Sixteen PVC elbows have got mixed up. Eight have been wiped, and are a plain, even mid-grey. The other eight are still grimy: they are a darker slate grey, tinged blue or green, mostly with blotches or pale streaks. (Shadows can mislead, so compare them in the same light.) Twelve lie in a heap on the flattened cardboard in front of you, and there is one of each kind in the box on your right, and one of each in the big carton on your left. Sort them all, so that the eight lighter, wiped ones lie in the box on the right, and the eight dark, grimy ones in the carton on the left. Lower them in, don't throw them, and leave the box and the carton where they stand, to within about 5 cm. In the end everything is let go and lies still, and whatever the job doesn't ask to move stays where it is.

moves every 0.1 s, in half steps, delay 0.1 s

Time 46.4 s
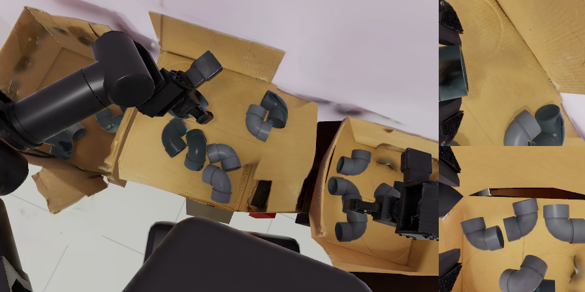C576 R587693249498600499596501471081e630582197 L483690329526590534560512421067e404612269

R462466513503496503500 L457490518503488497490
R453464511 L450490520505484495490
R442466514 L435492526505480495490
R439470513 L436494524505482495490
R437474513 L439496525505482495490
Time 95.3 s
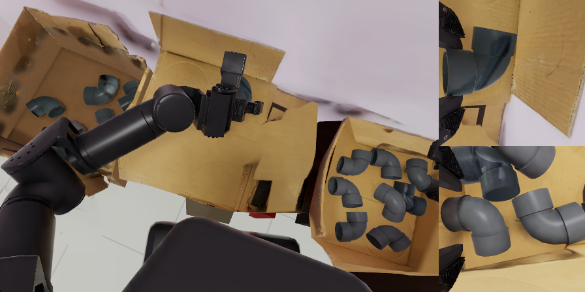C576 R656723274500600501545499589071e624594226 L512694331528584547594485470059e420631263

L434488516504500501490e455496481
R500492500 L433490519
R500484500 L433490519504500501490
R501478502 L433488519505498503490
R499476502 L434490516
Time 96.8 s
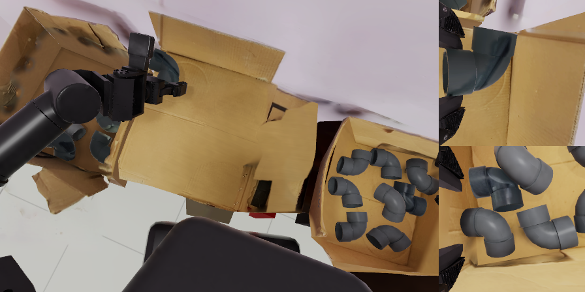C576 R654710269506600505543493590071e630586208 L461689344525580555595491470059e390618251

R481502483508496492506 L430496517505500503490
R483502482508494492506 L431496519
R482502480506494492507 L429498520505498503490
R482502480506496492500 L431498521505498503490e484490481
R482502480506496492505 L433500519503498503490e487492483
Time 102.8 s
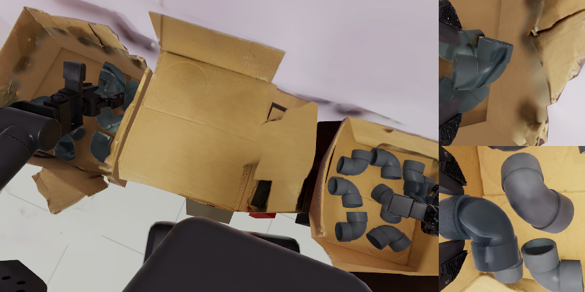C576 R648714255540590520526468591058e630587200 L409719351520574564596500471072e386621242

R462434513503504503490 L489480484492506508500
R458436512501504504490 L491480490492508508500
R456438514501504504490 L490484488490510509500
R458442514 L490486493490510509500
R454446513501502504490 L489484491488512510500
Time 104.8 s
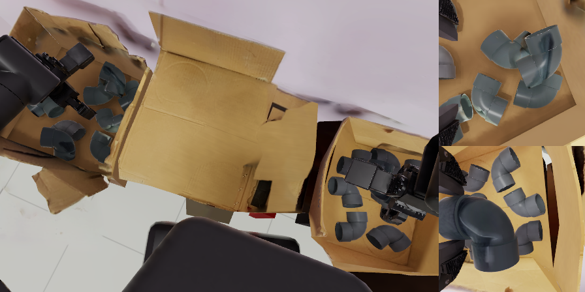C576 R600677262530595511540477589058e626575225 L393710334498599511570509430082e388607258

R404462537502508501490e439444602 L480496489483514515500
R424480532502506501490e443456580 L481498491485514514500
R438494523501504502490 L482500486483514515500
R440500515499504502490 L480500487483516515500
R436504518 L482498488485516514500
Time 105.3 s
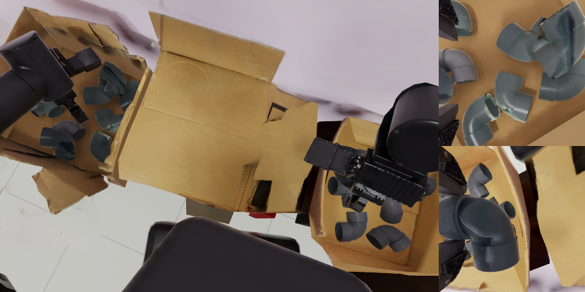C576 R578671268528595509545478586058e612565246 L388710329486599496559505420082e393605263

R436512516499502502490 L478498487483514515500
R435518514499504504490 L480500487483514513500
R435524514499504504490 L480500489483516515500
R437528511 L480500487483516515500
R439532511499502504490 L482500486485516513500
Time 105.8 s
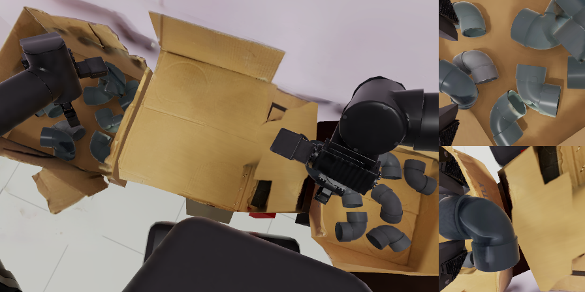C576 R562675272527596507548480585058e600564259 L383710325472595484548499412082e398605268

R439534511499504504490 L477500486485514514500
R438538509497504505490 L477500486483514515500e519514509
R438540509 L480502487483516513500
R464524504 L487504491490508507500
R468520503499502504490 L489502491492508508500
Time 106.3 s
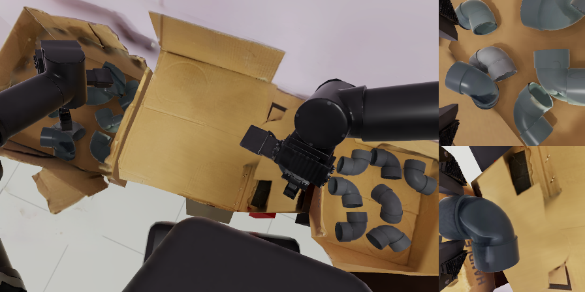C576 R549683274525597506551482584058e588569267 L378710322459588476537492408082e402607270

R462524504 L487500489490510509500
R459526503 L489502489490510507500
R475516501 L493500496493506506500
R477512500499502502490 L493498498495504504500
R475514501 L493500498495504504500
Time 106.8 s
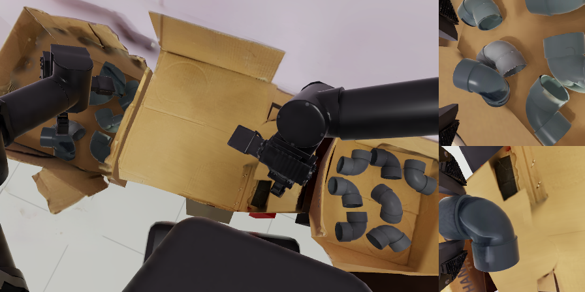C576 R542688275524597505552483583058e582574270 L374710319452583471532486406082e404608271

R476514503e495526504 L493498496495504505500
R482510501e499526502 L497500497497504503500
R482510497 L497500497497504503500
R483508499499500504490 L497500497
R483508499 L498500499496504501500
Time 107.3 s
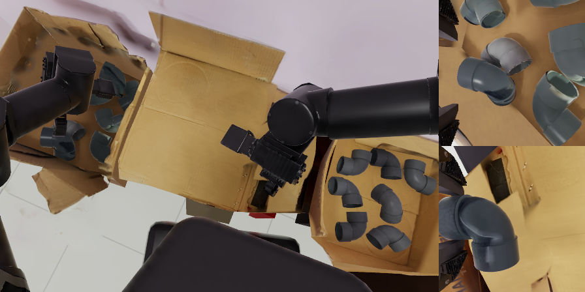C576 R538690276524597505553483583058e580577271 L373710317448580470530484406082e405609271

R484508500 L498500499496504501500
R484508500 L498500499499504502500
R487506499
R491504498
R493502498
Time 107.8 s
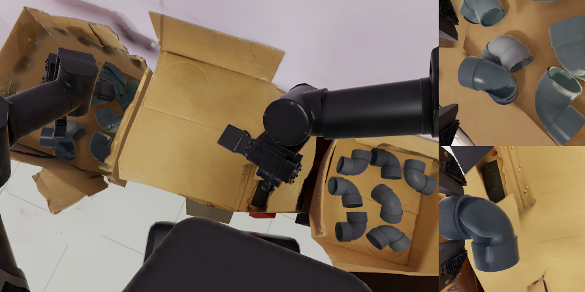C576 R536692276523597505553483583058e579579271 L372710317446579470527482405082e405609271

R493502498
R493502498
R495500497
hold
hold
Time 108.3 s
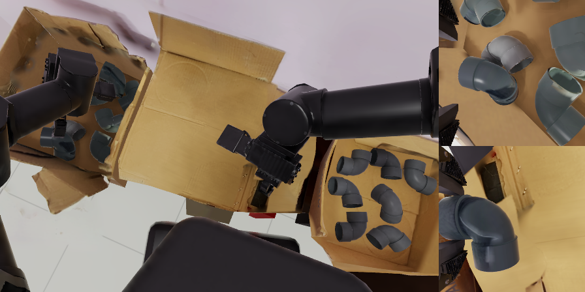C576 R536692276522597505553484583058e579579271 L372710317446579470527482405082e405609271

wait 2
R500526500 L487522489504498505500
R500550500 L475542478507498509500
R503558497 L472552468502498508500
R503552497 L475546476502500506500
R501540498e499546496 L481536483503500503500
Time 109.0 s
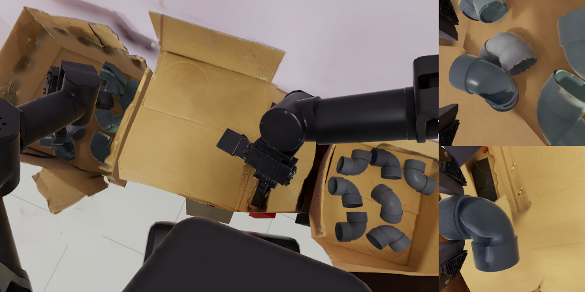C576 R535700276522598505553484583058e578584272 L367717314443577472529487405082e406613270

R501532498e502542493 L486528485
R499526498 L487524489
R500520500 L489520491
R500518500 L492518492
R500516500 L494514493
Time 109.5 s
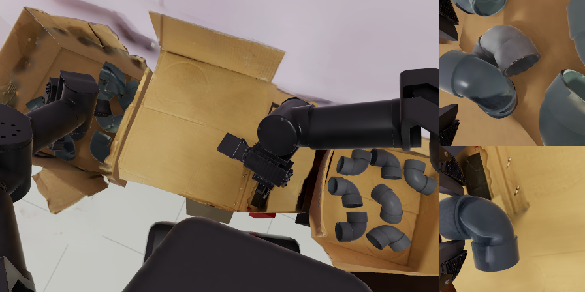C576 R535708276522597505553484583058e577593271 L362724311441577474529489405082e408618268

R502514499e503522495 L496512493
R502512499e504524493 L496512495
R500510500 L497510497
R501508502500500500514 L498510494500500500460
R501508502502500499514 L496510495500500500460
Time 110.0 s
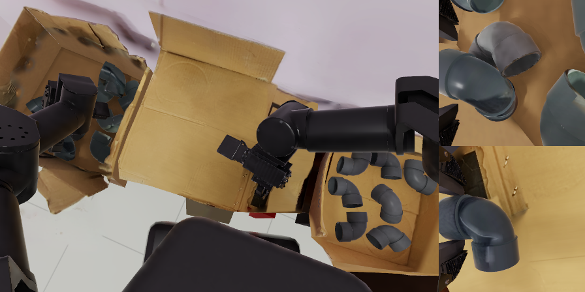C576 R535711276522597505553484583058e577597270 L361726311441577474528489405080e410620267

R500506500500500500512 L501508496498498499460
R502502499499500498506 L502506499499500498460
L503506497500500500460
L503504497500500500460
L503504497
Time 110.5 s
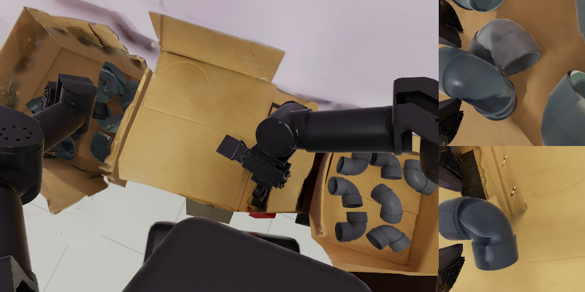C576 R535712276522597504554484583070e577597270 L360726310441576473529489405068e411621267

L503504497
L504504499
L504504499
L504504499
L504504499
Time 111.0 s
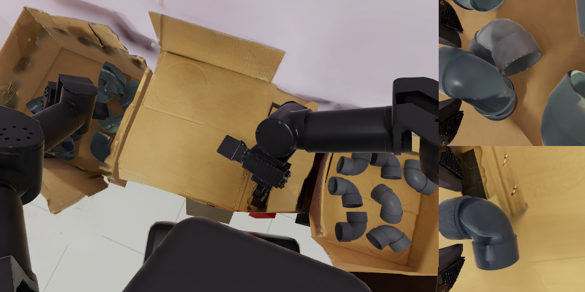C576 R536712276522597505553484583070e577597270 L360726310441576473529489405068e411621267

L504504499
L504504499
L504504499
R496474501 L501488502
R491446498 L496472507
R504434499 L490464517
R522434498503502503500e551468488 L490464524
R526446497e550476484 L498474521
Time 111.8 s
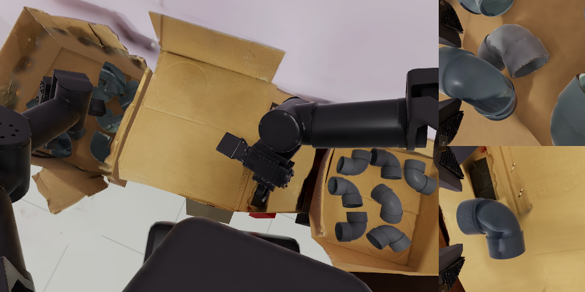C576 R535703275523597504553484583070e579592270 L359722312441576473529489405068e408618268

R531454491501502504508 L493472529500506500490
R543454490503504503508 L491468536500512500490
R532470495503504503506 L492476525500508500490
R529474492501504504507 L486466523500512500490
R540468489501504504505 L479448529500520500490
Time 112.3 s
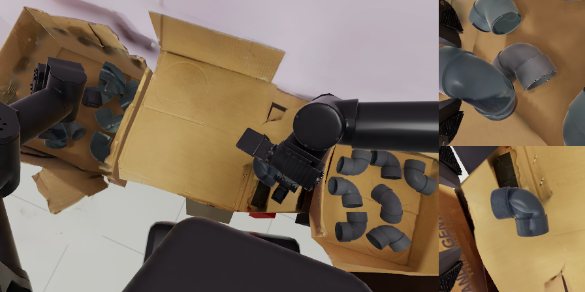C576 R546691273521598506556483581078e593585264 L358715319440577477522488403068e405613269

R529478494 L481458522502512501490
R529480494503504503500 L485460521500512500490
R545476492504506505500 L482448524500522500490
R534482495 L479456520502514501490
R531484491501502504500 L482460517500512500490
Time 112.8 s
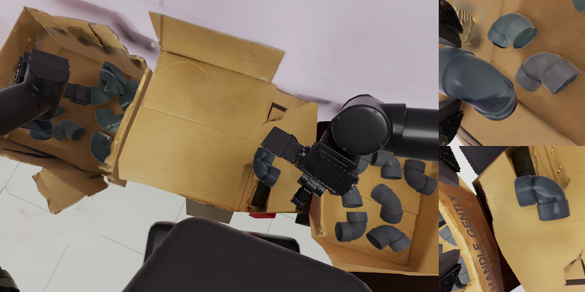C576 R555686271519598507560483578082e604581257 L354705324437577487507488401068e395604267

R547480489501504504500 L484450523500522500490
R559478490503508503500 L471436529502524501490
R557480490504506505500 L470438527500524500490
R559482488504506505500 L471442529502522499490
R559482488504508505500 L469444529502522499490
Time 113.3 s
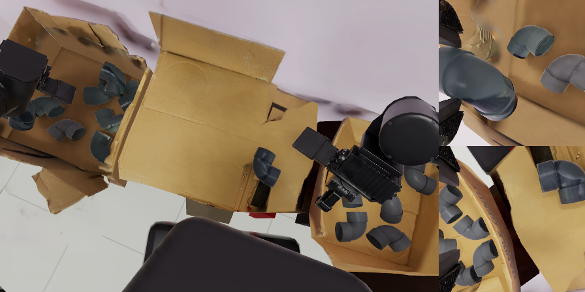C576 R570681268516598508564484575082e617579242 L347691331436577500486488402068e386594261

R559484488503506503500 L468470526500520500490
R559486490503506503500 L467492522502516499490
R559488490504506505500 L474518509501514502490
R559488490504508505500 L479534500501514502490
R559486488503508503500 L488546493498514501490
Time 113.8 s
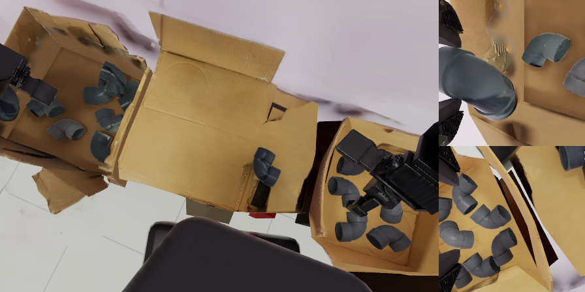C576 R586678265514599509569484571082e626579224 L341689336437577512469490405068e383591257

R559486490503506503500 L488544493498514501490
R534492495 L493526496499508502490
R528492494503502503500 L494522493499506502490
R535492492503502503500 L496526499500508500490
R537492490501504502500 L494528493500508500490
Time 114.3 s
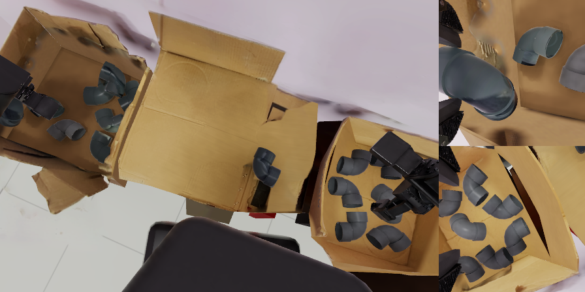C576 R599676263512599510572484568082e630579209 L339697335438577518460489409068e383594257

R518494497 L495516495e498514494
R514496498502502501500 L495512497501502502490
R518496497 L496512499500502500490
R517496495 L498512499500504500490
R513496496501502502500 L498510501
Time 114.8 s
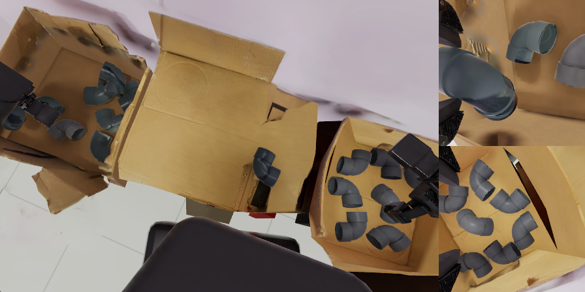C576 R605675262511599511573485567082e631580201 L338702335439577521456489411068e383597256

R512498497 L495508497501502502490
R510498499 L496508499
R510498497 L498508499500502500490
R510498497 L498508499
R507498496501502502500 L496506499498502501490
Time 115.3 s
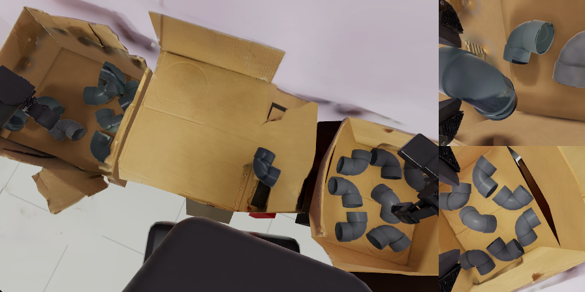C576 R608675262511599511574485566082e631581197 L338704335440577522454489412068e384598256

R503498497 L498502499
hold
hold
hold
hold
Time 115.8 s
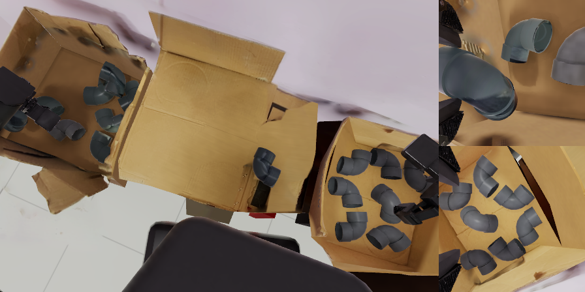C576 R609674261510599511574485565082e630581196 L338705334440577522453488413068e385599257

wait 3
L505526505
L513552509
L516570504
L506570500
L499562496
L501552496
